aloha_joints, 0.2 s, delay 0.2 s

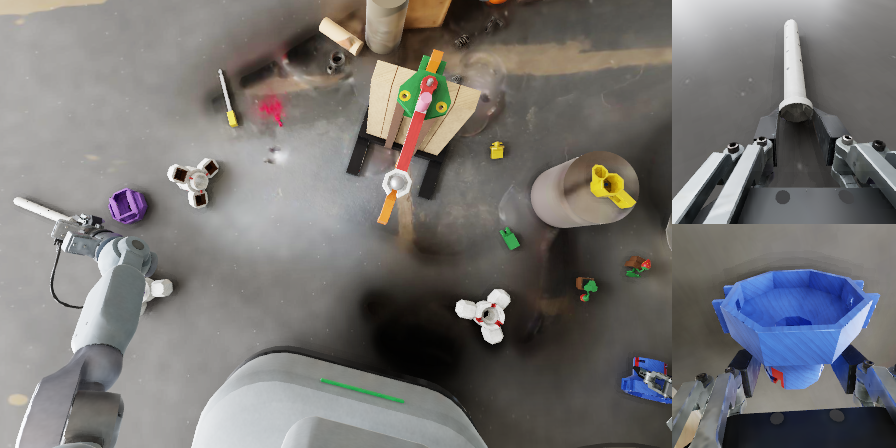R joints 1 24 -127 63 -64 0 16, 174 -634 37, 9 0 -100, 4 100 1, 58. L joints 68 -60 -33 -38 -70 -21 -30, 192 783 15, 11 85 -52, 99 -13 0, 30. Camera 289 69 967, 5 7 -100, 23 -97 -5
[1.182, -1.042, -0.582, -0.658, -1.224, -0.373, -0.529, 0.29, 0.011, 0.415, -2.219, 1.091, -1.124, 0.002, 0.284, 0.57]

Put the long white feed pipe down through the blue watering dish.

[1.231, -1.027, -0.593, -0.750, -1.230, -0.350, -0.581, 0.00, 0.083, 0.373, -2.239, 1.144, -1.172, 0.024, 0.265, 0.17]
